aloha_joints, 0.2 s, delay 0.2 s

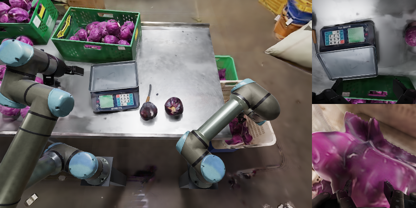R joints 41 -18 79 -137 -100 7, 471 -718 -327, -28 8 -96, 79 59 -19, 60. L joints 72 -127 111 -103 -83 -15, 373 359 423, 48 -2 -87, 2 100 -1, 88. Camera -118 -44 1032, 48 1 -87, 3 -100 0
[1.256, -2.213, 1.940, -1.799, -1.447, -0.256, 1.00, 0.708, -0.318, 1.386, -2.400, -1.746, 0.126, 0.68]

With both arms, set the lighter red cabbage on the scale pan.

[1.256, -2.213, 1.940, -1.799, -1.447, -0.256, 1.00, 0.753, -0.599, 1.505, -2.310, -1.696, 0.428, 0.68]
